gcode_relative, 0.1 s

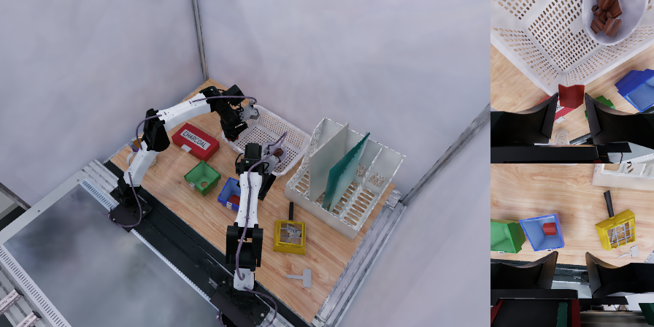R 289 -124 181, 35 4 -94, 9 -100 -1, 58. L 468 131 157, 32 -24 -92, -60 -80 -1, 52. Camera -169 -454 1235, 43 35 -84, 63 -78 0

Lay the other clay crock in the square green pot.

T1 G91 G1 X-1.4 Y-14.1 Z-2.6 A-0.3 B0.2 C-0.3 S59.0
T2 G91 G1 X-15.3 Y3.7 Z-0.4 A0.2 B0.7 C-2.5 S10.6
